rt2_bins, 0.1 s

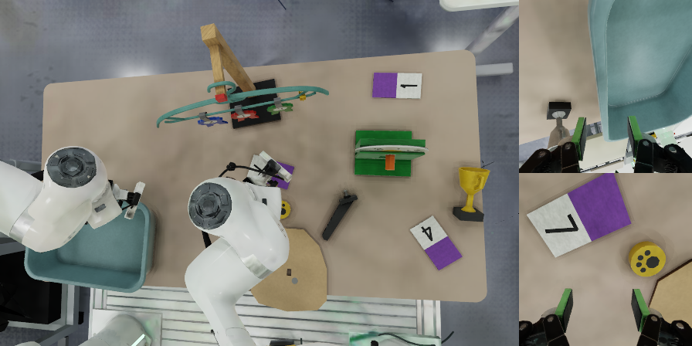R 442 -41 56, 0 1 -100, -68 -73 -1, 71. L 443 357 123, -16 53 -83, -97 5 22, 50. Camera 467 -210 860, 5 19 -98, 1 -98 -19

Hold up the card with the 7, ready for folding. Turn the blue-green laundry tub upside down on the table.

0 132 127 128 128 128 114 49 128 128 128 128 128 128 110
